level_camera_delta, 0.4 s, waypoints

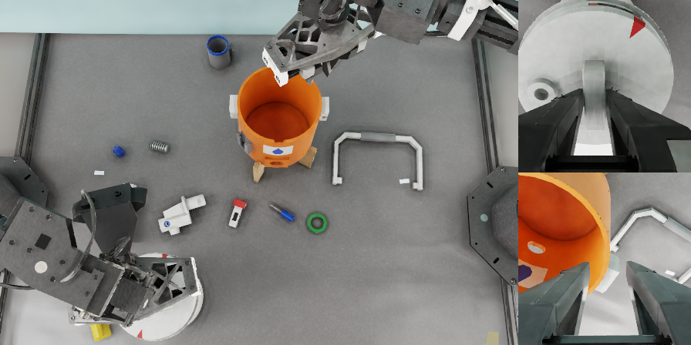R 81 582 317, -1 100 -1, 87 1 49, 24. L -150 651 17, 0 100 0, 97 0 24, 14. Camera 810, 0 96 28, 100 0 0

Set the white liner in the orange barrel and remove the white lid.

R500500500500500500501 L529475500500517500486
